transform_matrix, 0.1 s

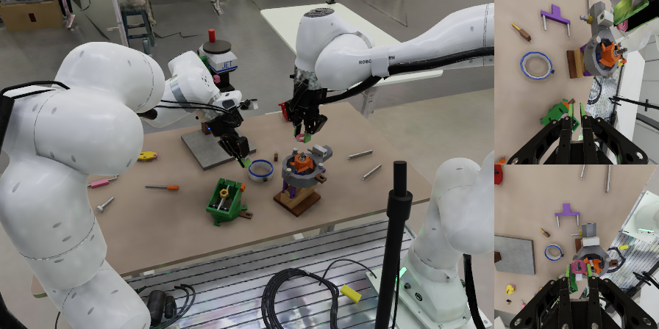R 353 -153 215, 0 0 -100, -92 -40 0, 35. L 354 18 149, -38 -40 -83, -80 -31 51, 18. Camera -397 231 834, 72 -21 -66, -28 -96 0
right matrix: 0.400 -0.917 -0.001 0.353 -0.917 -0.400 -0.001 -0.153 0.001 0.001 -1.000 0.215; gripper: 0.035
left matrix: 0.463 -0.799 -0.383 0.354 -0.864 -0.311 -0.395 0.018 0.196 0.514 -0.835 0.149; gripper: 0.018

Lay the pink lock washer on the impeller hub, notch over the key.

right matrix: 0.448 -0.894 0.001 0.332 -0.894 -0.448 -0.002 -0.148 0.002 0.000 -1.000 0.219; gripper: 0.000
left matrix: 0.463 -0.799 -0.383 0.354 -0.864 -0.311 -0.395 0.018 0.197 0.514 -0.835 0.149
